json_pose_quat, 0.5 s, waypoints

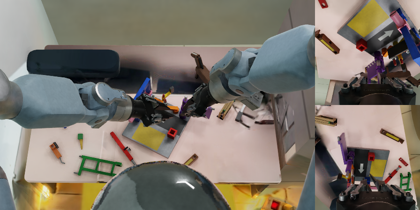R 466 -121 193, 15 41 -90, -88 47 7, 23. L 492 -82 132, 16 -69 -71, 98 19 4, 26. Camera 5 8 1215, 43 -5 -90, -11 -99 0
{"right": {"position": [0.466, -0.121, 0.193], "rotation": [0.174, -0.494, 0.840, 0.142], "gripper": 0.023}, "left": {"position": [0.492, -0.082, 0.132], "rotation": [0.305, 0.594, 0.709, -0.229], "gripper": 0.026}}

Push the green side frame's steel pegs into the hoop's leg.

{"right": {"position": [0.402, -0.028, 0.286], "rotation": [0.114, -0.290, 0.907, 0.284], "gripper": 0.024}, "left": {"position": [0.434, -0.017, 0.097], "rotation": [0.124, 0.735, 0.657, -0.108], "gripper": 0.027}}
